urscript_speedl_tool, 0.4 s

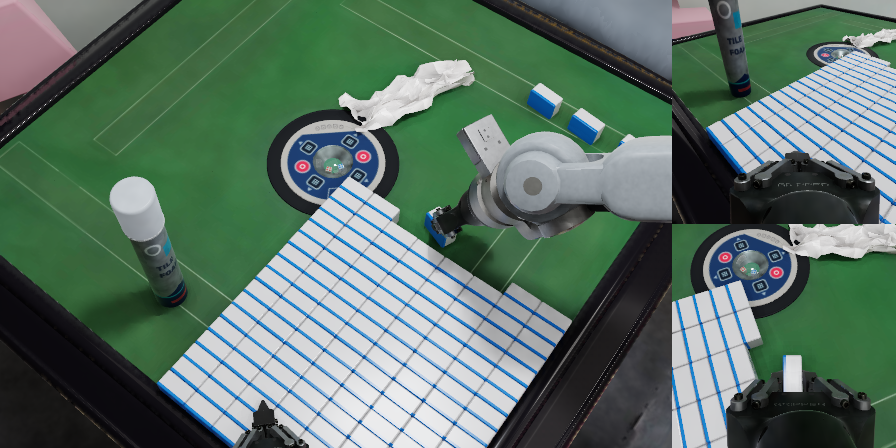R 147 957 568, -22 91 36, 86 0 52, 22. L -88 946 305, -13 59 80, 99 0 17, 0. Camera 987, 0 86 51, 100 0 0

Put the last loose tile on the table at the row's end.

speedl(in_tool([0.035, 0.006, -0.067, -0.01, 0.00, -0.01]), a=5) # right
rq_move(229) # right
speedl(in_tool([0.000, 0.000, 0.000, 0.00, 0.00, 0.00]), a=5) # left
rq_move(255) # left
